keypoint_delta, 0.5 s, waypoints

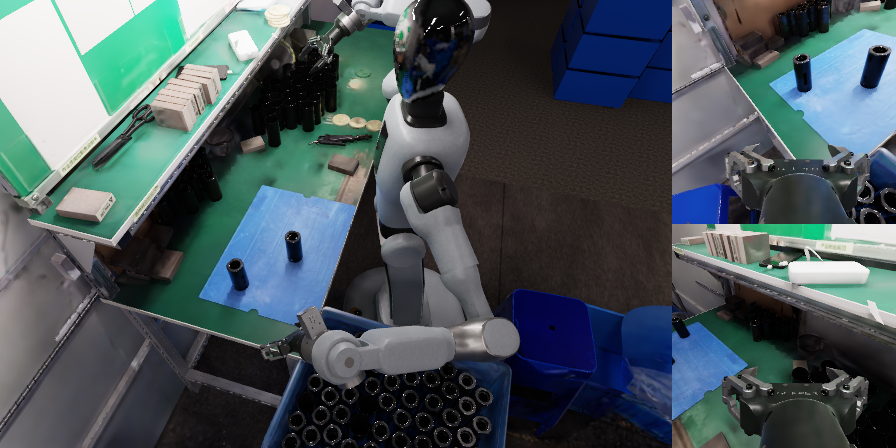R -113 769 1355, -74 57 -36, -43 1 90, 102. L -145 971 450, -53 71 47, 77 17 62, 102. Camera 1093, 0 77 64, 100 0 0

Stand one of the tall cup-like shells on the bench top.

L425507507618553395572575477
